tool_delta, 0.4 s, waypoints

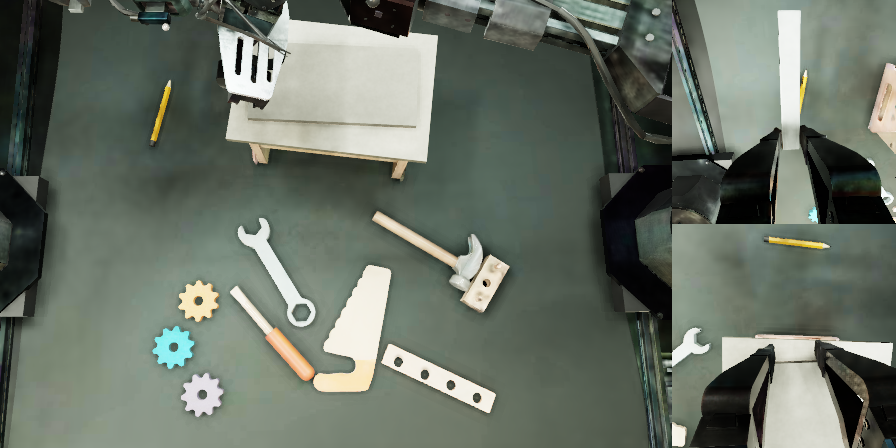R -111 540 284, -41 91 1, 3 0 100, 31. L -277 499 350, 0 100 10, 100 1 -3, 14. Camera 711, 1 98 20, 100 -1 0

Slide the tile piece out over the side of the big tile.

R486505512500499499501 L500500500500500500486
